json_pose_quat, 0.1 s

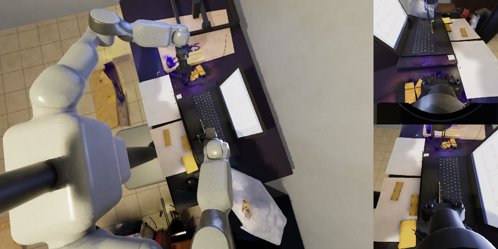R 465 41 72, 2 34 -94, 99 9 5, 29. L 433 381 15, -3 -57 -82, -100 4 1, 38. Camera 345 -11 989, 3 13 -99, 97 -24 0
{"right": {"position": [0.465, 0.041, 0.072], "rotation": [0.110, -0.661, -0.731, -0.134], "gripper": 0.029}, "left": {"position": [0.433, 0.381, 0.015], "rotation": [0.217, 0.662, -0.688, 0.204], "gripper": 0.038}}

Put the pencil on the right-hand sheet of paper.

{"right": {"position": [0.467, 0.042, 0.073], "rotation": [0.109, -0.660, -0.730, -0.137], "gripper": 0.030}, "left": {"position": [0.434, 0.381, 0.016], "rotation": [0.216, 0.662, -0.688, 0.205]}}
